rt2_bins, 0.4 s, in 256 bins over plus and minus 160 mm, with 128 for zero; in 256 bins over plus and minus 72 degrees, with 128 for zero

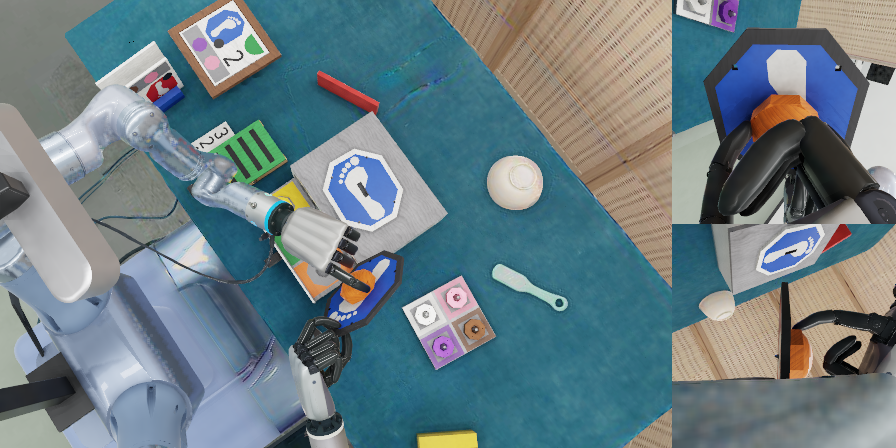R 312 -162 298, 83 43 -36, -23 84 49, 5, tips -17 93 108, -39 100 139, -39 76 93, -50 75 74, -64 75 60. L 365 -119 286, -1 -87 -50, 19 -49 85, 56, tips 14 87 131, 34 130 151, 30 71 85, 43 79 70, 57 75 56. Camera 304 -154 1217, 10 14 -99, 82 -58 0

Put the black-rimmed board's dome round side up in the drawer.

0 128 128 128 128 128 128 255 128 128 128 128 128 128 128 128 128 128 128 128 128 128 128 126 134 132 128 128 128 167 128 128 128 128 128 128 128 128 128 128 128 128 128 128 128
